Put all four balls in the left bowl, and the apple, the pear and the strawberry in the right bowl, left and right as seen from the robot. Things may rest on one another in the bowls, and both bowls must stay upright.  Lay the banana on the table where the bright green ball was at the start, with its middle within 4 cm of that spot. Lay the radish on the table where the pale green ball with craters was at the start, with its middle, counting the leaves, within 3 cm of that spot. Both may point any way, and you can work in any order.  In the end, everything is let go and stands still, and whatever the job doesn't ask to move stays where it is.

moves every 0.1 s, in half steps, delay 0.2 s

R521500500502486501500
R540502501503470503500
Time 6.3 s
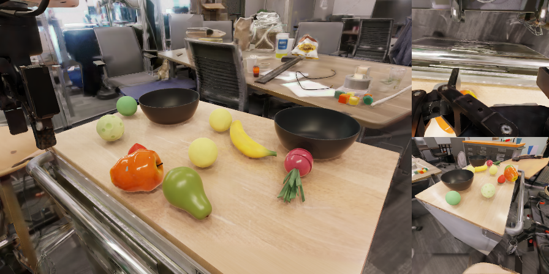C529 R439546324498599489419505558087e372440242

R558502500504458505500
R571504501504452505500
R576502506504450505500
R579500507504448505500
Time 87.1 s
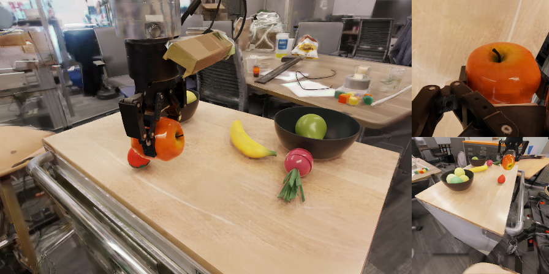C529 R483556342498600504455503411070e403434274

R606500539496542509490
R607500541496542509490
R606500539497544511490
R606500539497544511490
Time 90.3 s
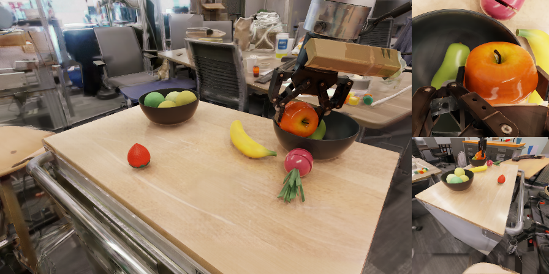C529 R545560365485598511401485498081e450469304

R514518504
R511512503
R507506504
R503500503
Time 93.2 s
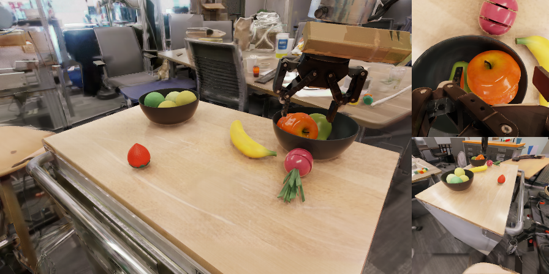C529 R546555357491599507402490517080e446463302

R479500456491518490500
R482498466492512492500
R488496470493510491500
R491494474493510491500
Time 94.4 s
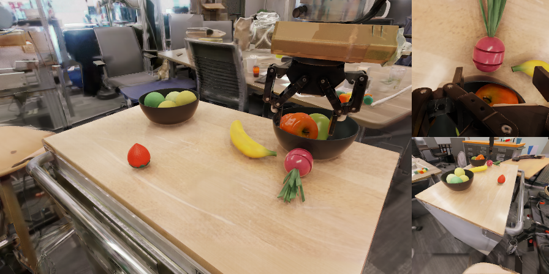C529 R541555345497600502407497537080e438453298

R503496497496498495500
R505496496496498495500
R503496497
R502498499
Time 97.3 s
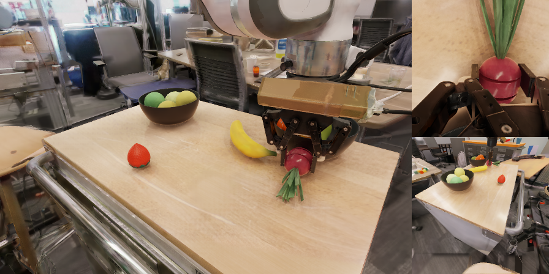C529 R541572344501600500410500543048e440457302

R501510504
R495496495
R488480487
R472462481
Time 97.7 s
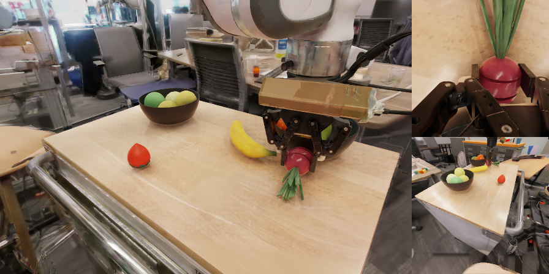C529 R542572345501600501410500543048e440457301

R458446476
R438434478
R422424482
R422432487
R430444488
R442458485494500500490
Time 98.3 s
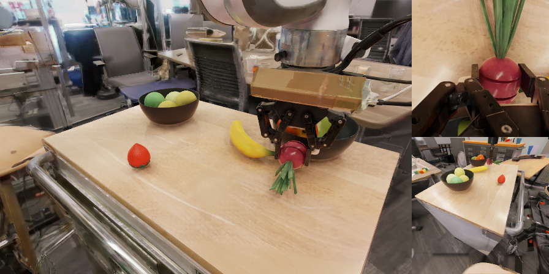C529 R536567345500600503409498542048e437453299

R453468482494502500490
R459472480494502500490
R464472481493502498490
R464470483493502498490
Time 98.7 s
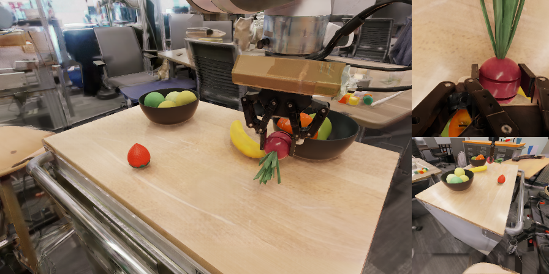C529 R531564346499600503409498542048e433450297

R470470483493502498490
R474472482493502498490
R480474481493502498490
R481474478493502498490
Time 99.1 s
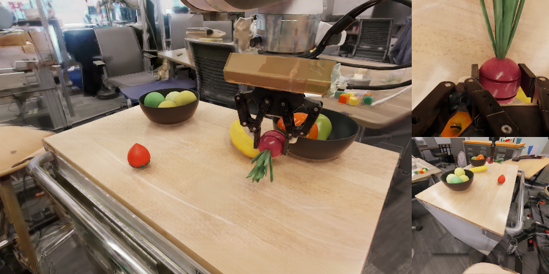C529 R528564347499600503409497542048e432449297

R483474478495502497490
R484474480495500497490
R484476481
R488482487
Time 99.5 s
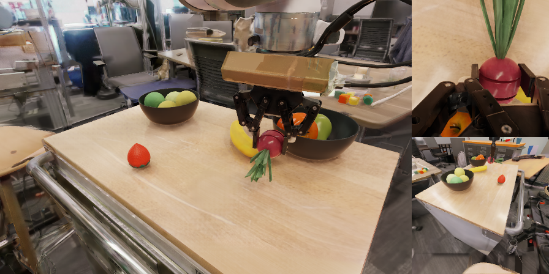C529 R528563346499600502409499542048e430448296

R491492490
R496500495
R501504498
R504506501
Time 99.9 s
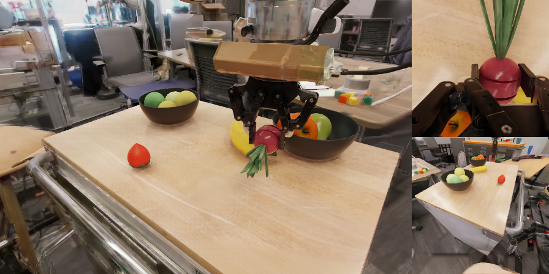C529 R526560344500600501409500542048e428446294

R507504502
R507504502
R507504502
R505504503
R505504503
R505504503
R507502502
R507500504
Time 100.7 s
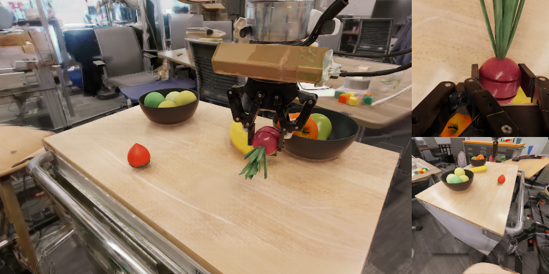C529 R525560344500600501409499542048e428446294

R507498502
R505498503
hold
hold
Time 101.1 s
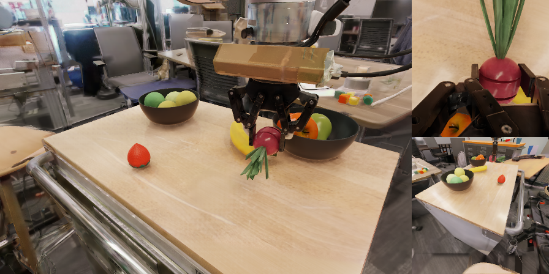C529 R526561344500600500409500542048e428446295

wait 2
R477498513
R453496525
R430494540
R411490546
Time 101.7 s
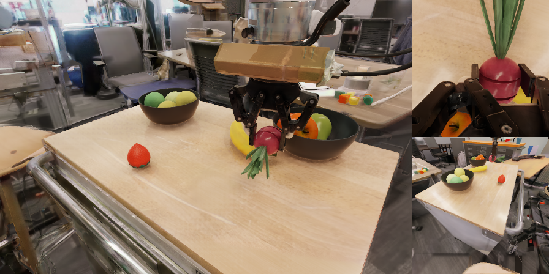C529 R525561346500600500409500542048e428446295

R400486544
R397482541
R398482537
R398482535
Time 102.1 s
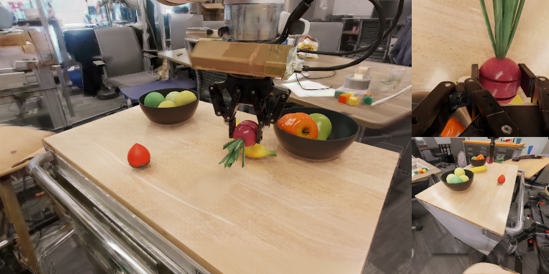C529 R514560354499600499409499541048e424444295

R399484534
R402486536
R402486537503502495490
R404486537503502495490
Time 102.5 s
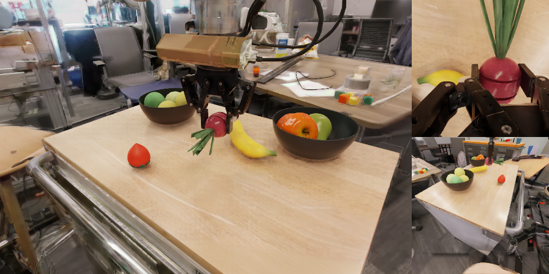C529 R501559361498600499409498541048e419442294

R405486539503502495490
R405488539503502495490
R406488536505502495490
R406488536505502495490
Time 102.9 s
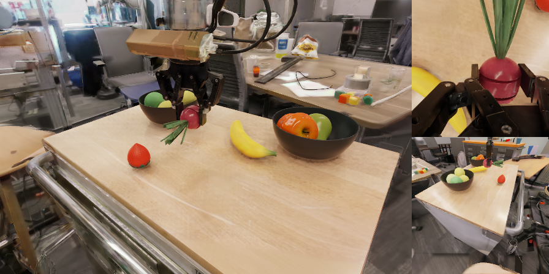C529 R488557369498600498409499541048e415440293

R406488536505502495490
R408488536505502496490
R408488536503502497490
R410488535
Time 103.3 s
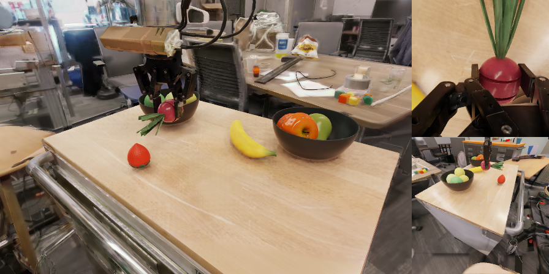C529 R475556376498600499409499542048e411439292

R408490536
R408492534
R410498533
R411506531
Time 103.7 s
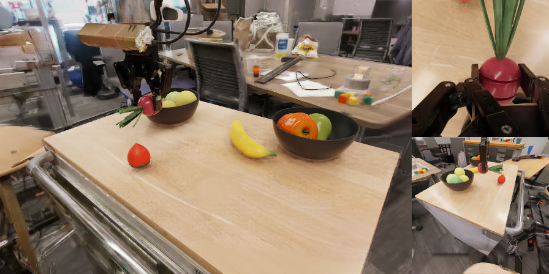C529 R463555384498600499409499542048e408438292

R417520529
R423534528
R447532519503502495490
R463546515503502495490
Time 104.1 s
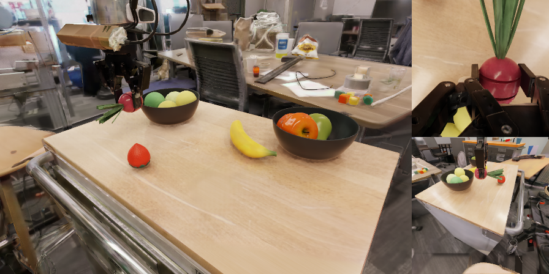C529 R450557390498600499409499542048e406438294

R475552509503502495490
R479554508
R483544505
R485538504
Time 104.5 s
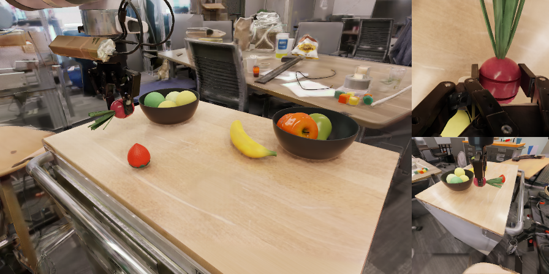C529 R446563392498600498409499542048e406439297

R488532503
R490528501
R491526498
R491526498
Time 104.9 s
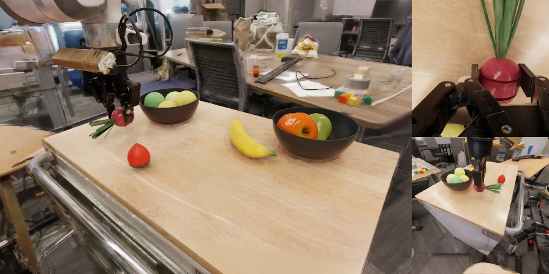C529 R445567393499600498409499542048e407441299

R491518498
R491518498
R491518498
R491516498
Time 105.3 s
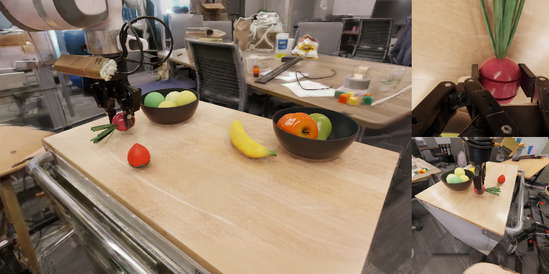C529 R445570393499600498409500542048e408442301

R491514498505500496514
R491510498505500496514
R491506496503500497514
R491506496503500497509
